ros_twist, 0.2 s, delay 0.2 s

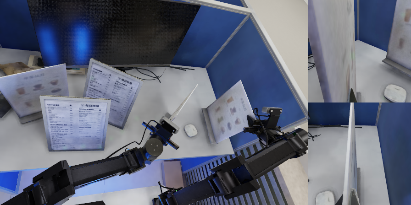R 263 -653 306, 88 -2 -47, -1 -100 2, 3. L 295 -333 200, 73 -68 -5, -68 -74 1, 3. Camera 10 -7 878, 46 -33 -82, -15 -94 30

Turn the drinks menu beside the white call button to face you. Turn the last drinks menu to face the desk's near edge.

right_twist: {linear: {x: -0.001, y: 0.059, z: 0.009}, angular: {x: 0.02, y: 0.04, z: -1.06}}
right_gripper: {position: 0.000}
left_twist: {linear: {x: 0.034, y: 0.141, z: -0.018}, angular: {x: 0.04, y: -0.01, z: -0.71}}
left_gripper: {position: 0.000}
